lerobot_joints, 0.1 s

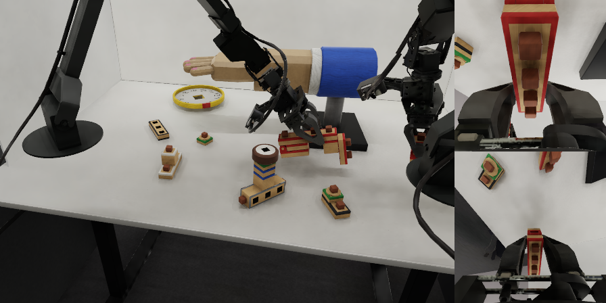R joints 3 -11 54 -14 49 -61, 214 -314 129, -2 -17 -99, 96 -26 3, 31. L joints -45 28 19 -72 31 -74, 279 -126 95, -1 -67 -75, 100 -1 -1, 31. Camera -451 -73 476, 84 17 -52, 20 -98 0
{"right_j1.pos": 3.4, "right_j2.pos": -10.6, "right_j3.pos": 54.0, "right_j4.pos": -13.6, "right_j5.pos": 48.8, "right_j6.pos": -60.7, "right_grip.pos": 46, "left_j1.pos": -44.8, "left_j2.pos": 28.4, "left_j3.pos": 19.3, "left_j4.pos": -72.2, "left_j5.pos": 30.8, "left_j6.pos": -74.1, "left_grip.pos": 46}

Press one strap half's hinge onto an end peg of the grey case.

{"right_j1.pos": 3.4, "right_j2.pos": -10.6, "right_j3.pos": 54.0, "right_j4.pos": -13.6, "right_j5.pos": 48.9, "right_j6.pos": -60.8, "right_grip.pos": 0, "left_j1.pos": -46.3, "left_j2.pos": 32.6, "left_j3.pos": 16.6, "left_j4.pos": -77.0, "left_j5.pos": 28.3, "left_j6.pos": -70.6, "left_grip.pos": 0}
